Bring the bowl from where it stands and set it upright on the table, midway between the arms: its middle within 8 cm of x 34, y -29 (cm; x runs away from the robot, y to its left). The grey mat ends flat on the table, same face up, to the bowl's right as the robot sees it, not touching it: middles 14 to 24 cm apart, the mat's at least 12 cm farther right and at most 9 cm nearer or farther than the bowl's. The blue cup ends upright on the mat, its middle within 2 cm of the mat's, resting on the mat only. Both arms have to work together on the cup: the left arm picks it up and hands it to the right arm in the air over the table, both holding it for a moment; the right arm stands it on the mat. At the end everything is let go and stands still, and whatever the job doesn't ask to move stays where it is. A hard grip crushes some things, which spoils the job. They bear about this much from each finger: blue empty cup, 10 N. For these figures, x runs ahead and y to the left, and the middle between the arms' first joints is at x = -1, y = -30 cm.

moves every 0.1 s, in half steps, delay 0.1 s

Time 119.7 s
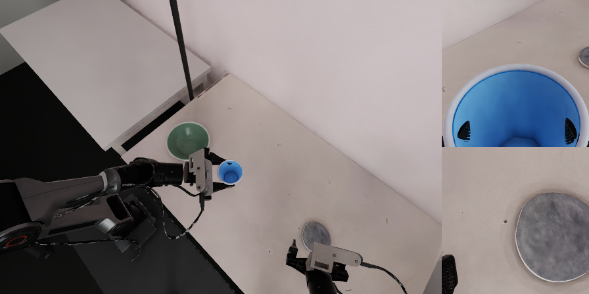C564 R563669253524574563597489476093 L510648298593537503501505400062

R453468513528476491500 L557550443489526511500
R455468514528476494500 L557550441489526511500
R455468514527476496500 L557550441489526511500
R452466514525476500500 L558552436490526510500
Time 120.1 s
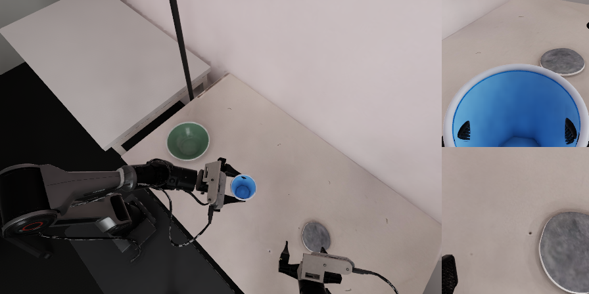C564 R557666254519565574598487486093 L519649287592537486483504401062

R463474514520482500500 L540548458492516511500
R456472513521480504495 L540548458493516510500
R449470511525476506495 L548548452493518510500
R453472510521480507500 L541548459493514510500
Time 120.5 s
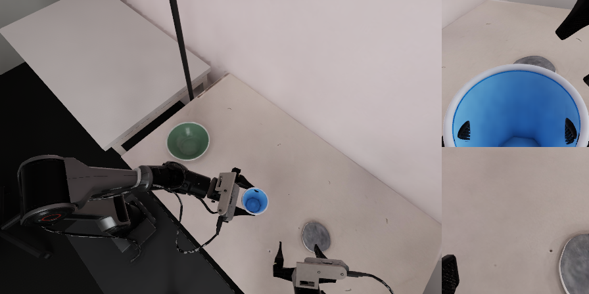C564 R550662255510557582599488496089 L526651278589537474471503404062

R449468511524476510500 L524544479493506510500
R448466510521474513500 L511542494494500511500
R455472509518478513500 L507542501494498511500
R458474506516478513500 L504542501494496511500
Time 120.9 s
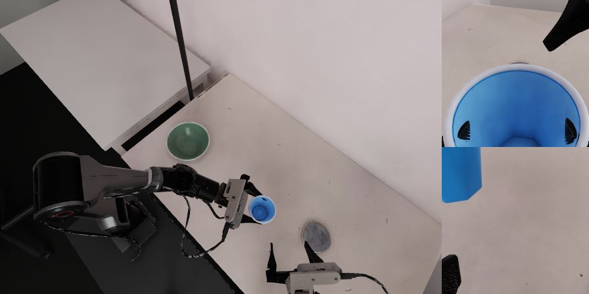C564 R543658255497548587599491508089 L529651275588537470466504406062

R462476504513480513500 L503544503493496513500
R463476506511482514500 L503544503493496513500
R466478506510484513500 L503534506493496510500
R479482507508492511500 L501522504497496506500
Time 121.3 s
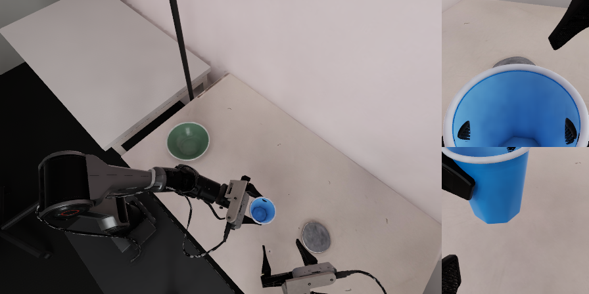C564 R538656255486544589598494519089 L529655275587540469466501406062

R484484507508494511500 L501512504
R484484507506492511500 L500506503
R482484507506490511500 L499504501
R480484506506490511500
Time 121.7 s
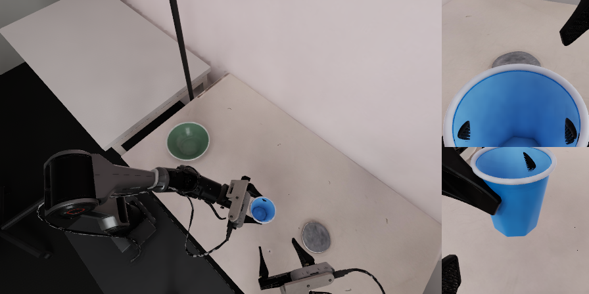C564 R535655255480542589597496524089 L529656275587540470468499405062

R483482509507492513500
R490484510506496511500
R496488510504500510500
R500490511503502508500
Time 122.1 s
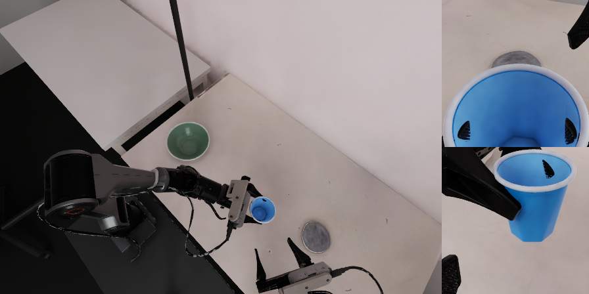C564 R533653255475540588596497528089 L529656275587540471468499405062

R500492511503502508500
R500492511503502508500
R501492510503502508500
R501492510501502507500
R501494507501502507500
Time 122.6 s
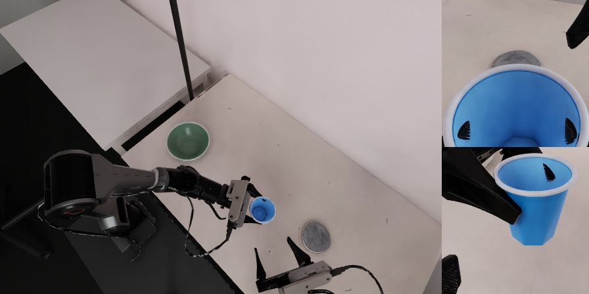C564 R533653255475539589596499528089 L529656275587540471468499405062

R501498504
hold
hold
hold
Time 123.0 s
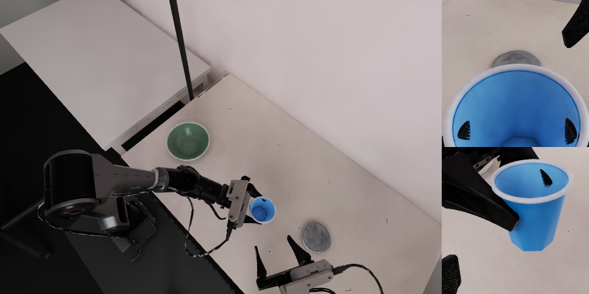C564 R533652256475538589596501527089 L529656275587540471468499405062

hold
R496516524497500497495
R492530548494500494495
R487536564494500492495
R489534562496500490495
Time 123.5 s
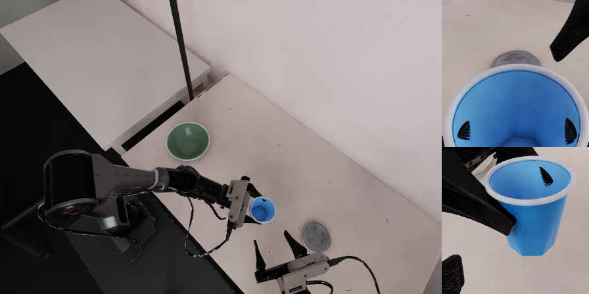C564 R532656262475540588596502527083 L529656275587540471468499405062

R493522541497500492500
R490514535500498494495
R487510533
R486508534503496494500
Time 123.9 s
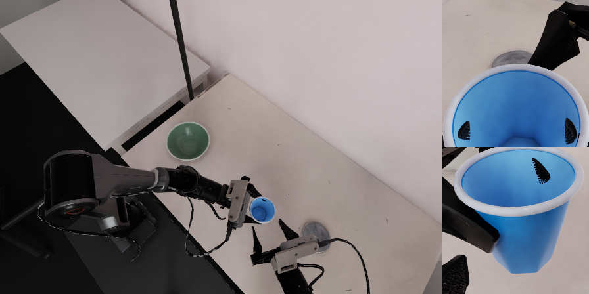C564 R531661269477543587597502525077 L529656275587540471468499405062

R487502524503496494500
R487498518503496494500
R486496517503496494500
R486496517504496493500
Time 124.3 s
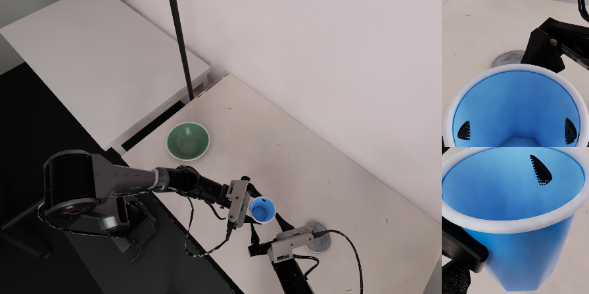C564 R530664273477543587597502525077 L529656275587540471468499405062

R489494517506496494500
R487494516506494494500
R487492516506494494500
R486488514506494494500
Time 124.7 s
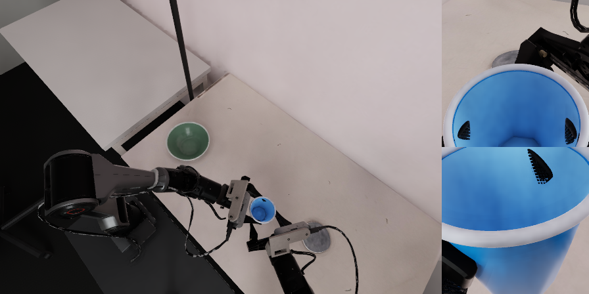C564 R530666276478544587597501524077 L529656275587540471468499405062

R486482509507494496495
R487482504507494496495
R487482501506492494495
R487480501506492494495
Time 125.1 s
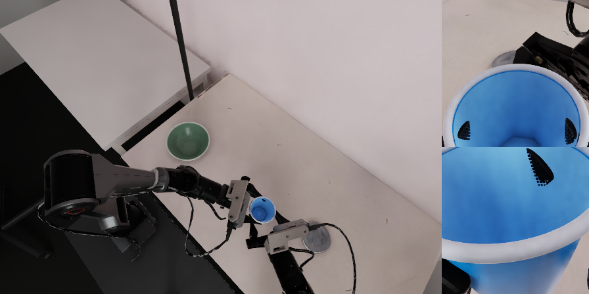C564 R530666277478544587597501523071 L529656275587540471468499405062

R487480501507492496495
R489484500504494496495
R492486500506496497495
R494488500504498499495
